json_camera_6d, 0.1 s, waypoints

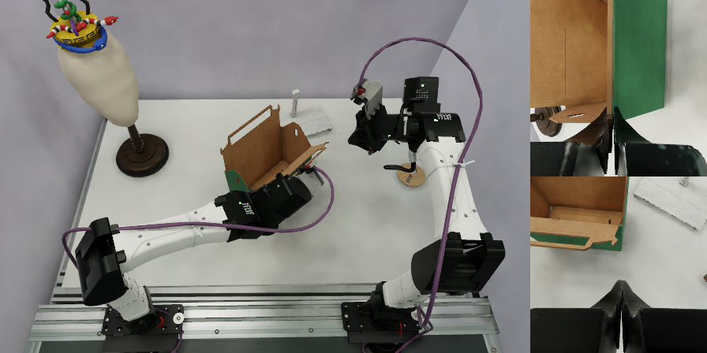R 214 -94 842, -63 -12 76, 63 -66 42, 0. L 10 34 849, 22 -38 90, 59 79 19, 3. Camera 952, 1 -53 -85
{"right": {"position": [0.214, -0.094, 0.842], "rotation": [-0.451, -0.744, -0.492, 0.629, -0.657, 0.416], "gripper": 0.000}, "left": {"position": [0.010, 0.034, 0.849], "rotation": [0.781, -0.484, -0.394, 0.585, 0.788, 0.192], "gripper": 0.003}}

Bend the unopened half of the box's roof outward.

{"right": {"position": [0.167, -0.108, 0.849], "rotation": [-0.434, -0.752, -0.496, 0.648, -0.643, 0.408], "gripper": 0.000}, "left": {"position": [0.014, 0.043, 0.852], "rotation": [0.855, -0.393, -0.337, 0.508, 0.763, 0.400], "gripper": 0.000}}
